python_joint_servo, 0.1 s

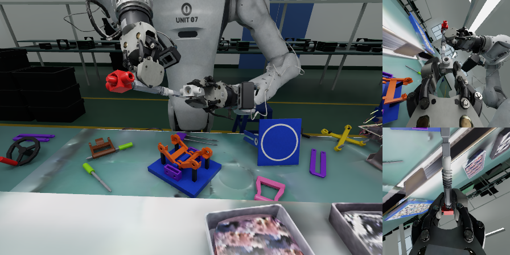R joints -125 65 137 -110 -60 -38 20, 488 -71 292, 55 19 -81, 36 82 44, 16. L joints 78 -52 -46 -109 -8 -26 5, 387 20 246, 60 -74 31, -45 0 89, 30. Camera 844 18 394, -87 0 -49, 0 100 0
right.servo_j([-2.188, 1.141, 2.391, -1.913, -1.051, -0.658, 0.353])
right.gripper.move(0.016)
left.servo_j([1.366, -0.907, -0.798, -1.907, -0.132, -0.457, 0.082])
left.gripper.move(0.030)

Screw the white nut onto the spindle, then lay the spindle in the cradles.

right.servo_j([-2.184, 1.145, 2.386, -1.913, -1.048, -0.654, 0.352])
right.gripper.move(0.000)
left.servo_j([1.356, -0.937, -0.782, -1.881, -0.142, -0.461, 0.073])
left.gripper.move(0.000)
